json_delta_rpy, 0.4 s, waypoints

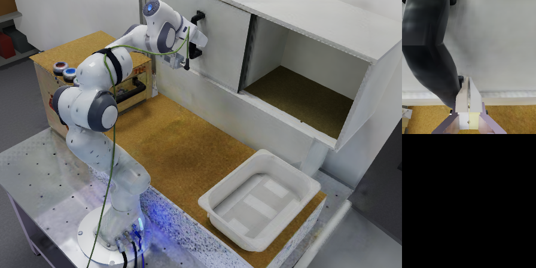R 543 133 415, 76 0 -65, -1 -100 0, 0. Camera -560 -814 1181, 58 47 -66, 67 -74 5

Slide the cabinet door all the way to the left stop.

{"arm": {"position": {"x": -2.9, "y": 5.6, "z": 0.1}, "rotation": {"roll": 0.2, "pitch": 0.1, "yaw": -0.2}}}
